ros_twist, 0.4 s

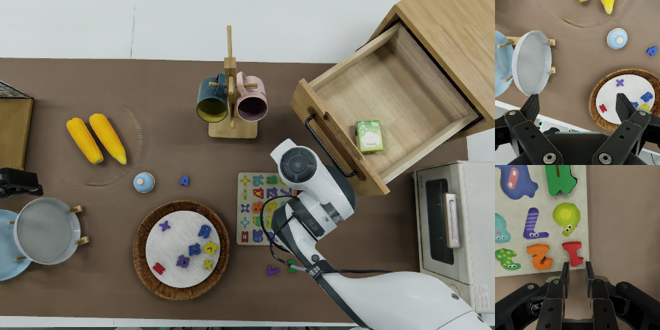R 566 -188 37, 3 -23 -97, 99 -9 5, 22. L 489 418 355, -10 1 -100, 35 -94 -4, 87. Camera 481 -15 859, 15 0 -99, 1 -100 0

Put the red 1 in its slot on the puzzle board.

right_twist: {linear: {x: 0.000, y: 0.001, z: -0.013}, angular: {x: 0.05, y: 0.03, z: 0.01}}
right_gripper: {position: 0.000}
left_twist: {linear: {x: 0.000, y: 0.000, z: 0.000}, angular: {x: 0.00, y: 0.00, z: 0.00}}
left_gripper: {position: 0.088}
